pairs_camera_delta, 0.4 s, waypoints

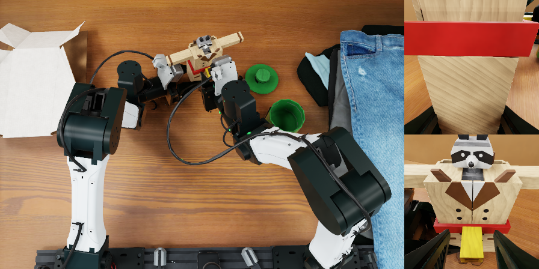R 23 -154 850, -35 -73 59, 93 -33 14, 45. L -23 -159 929, 91 -33 25, 39 88 -28, 46. Camera 866, 2 -32 -95

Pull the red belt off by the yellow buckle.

R: position x=+0 y=+3 z=+8 rotation rx=-0.9 ry=+0.5 rz=-0.2 grip=-1 | L: position x=+0 y=+0 z=+0 rotation rx=+0.1 ry=+0.1 rz=+0.1 grip=-10
